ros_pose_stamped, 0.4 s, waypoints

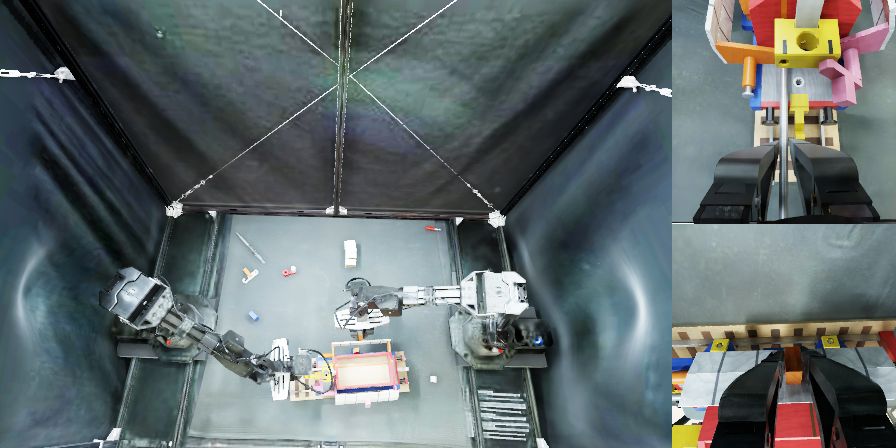R -23 -80 91, -24 -3 -97, 9 -100 1, 12. L -121 91 84, 5 -54 -84, -100 -9 0, 7. Camera -229 15 1235, 45 -1 -89, 2 -100 2
right_pose: {position: {x: -0.0227, y: -0.0800, z: 0.0912}, orientation: {x: 0.992, y: 0.046, z: -0.121, w: 0.008}}
right_gripper: {position: 0.0115}
left_pose: {position: {x: -0.1211, y: 0.0913, z: 0.0843}, orientation: {x: 0.709, y: -0.647, z: 0.207, w: 0.192}}
left_gripper: {position: 0.0070}

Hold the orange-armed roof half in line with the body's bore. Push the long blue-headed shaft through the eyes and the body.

right_gripper: {position: 0.0000}
left_pose: {position: {x: -0.1179, y: 0.0769, z: 0.0842}, orientation: {x: 0.709, y: -0.645, z: 0.209, w: 0.192}}
left_gripper: {position: 0.0000}
